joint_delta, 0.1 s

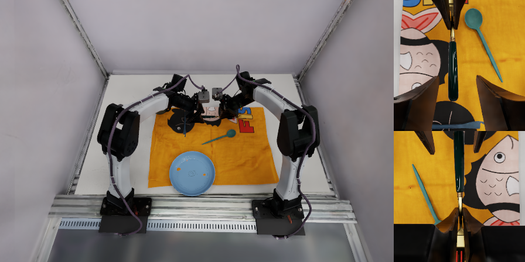R joints 18 117 94 -50 -43 -65, 393 -86 100, 0 72 -69, 100 -1 -1, 7. L joints -25 117 87 -24 51 46, 387 -1 108, -1 -85 -53, -100 0 2, 53. Camera -111 16 850, 49 1 -87, 2 -100 0

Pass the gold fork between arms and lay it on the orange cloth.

R474491492474488464493 L524481505453513532501
